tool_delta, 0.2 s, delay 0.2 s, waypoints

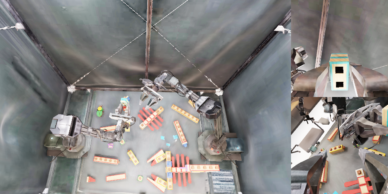R 8 954 400, -61 32 -72, -54 50 68, 55. L -105 1006 434, 21 -5 98, -95 23 22, 31. Camera 1235, 2 90 43, 100 -2 0

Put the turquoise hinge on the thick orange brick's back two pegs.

R505498495500502498499 L495451464531492481469
